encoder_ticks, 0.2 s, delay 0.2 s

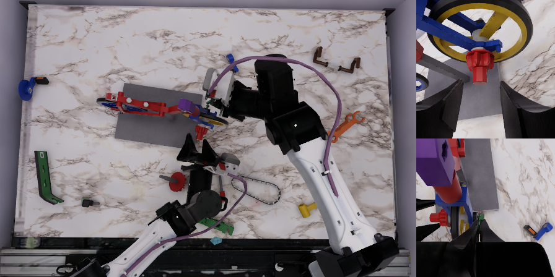R joints 22 116 106 -35 -41 -39, 446 -21 188, 24 81 -54, 97 -25 6, 5. L joints -56 106 49 39 -47 18, 358 18 104, 97 -12 -21, -21 -84 -51, 44. Camera 301 0 853, 8 -1 -100, 0 -100 1
2299,3369,3251,1646,1581,1606,5,1414,3256,2606,2496,1512,2248,44

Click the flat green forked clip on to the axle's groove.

2299,3366,3246,1647,1582,1610,0,1414,3254,2625,2503,1517,2252,44
